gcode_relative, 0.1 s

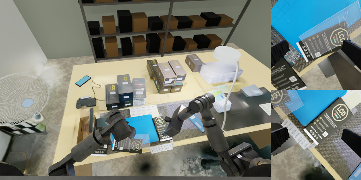R 436 -206 133, 13 22 -97, 87 -50 0, 96. L 404 64 117, 15 -8 -99, -50 -87 0, 96. Base. Camera 62 -4 894, 68 0 -74, 0 -100 0

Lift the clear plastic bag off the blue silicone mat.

T1 G91 G1 X-0.3 Y-0.2 Z0.3 A0.1 B-0.1 C0.0 S95.2
